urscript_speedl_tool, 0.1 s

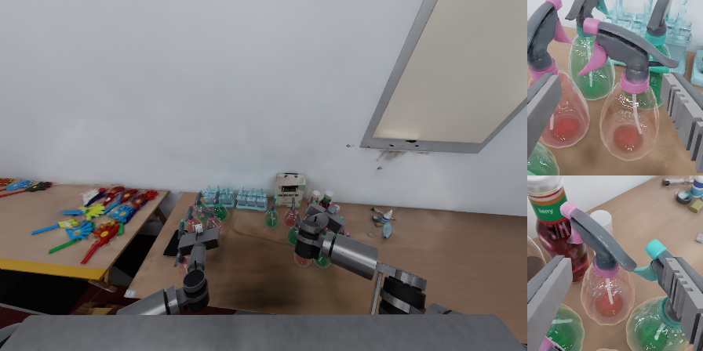R 321 642 464, 59 57 58, 71 -1 -71, 41. L -279 678 429, -24 37 90, 96 0 27, 47. Base. Camera 895, 0 66 75, 100 0 0

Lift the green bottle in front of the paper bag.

speedl(in_tool([0.000, 0.000, 0.000, 0.00, 0.00, 0.00]), a=5) # right
rq_move(124) # right
speedl(in_tool([0.000, 0.000, 0.000, 0.00, 0.00, 0.00]), a=5) # left
rq_move(104) # left
set_base([0.002, 0.012, 0.10])
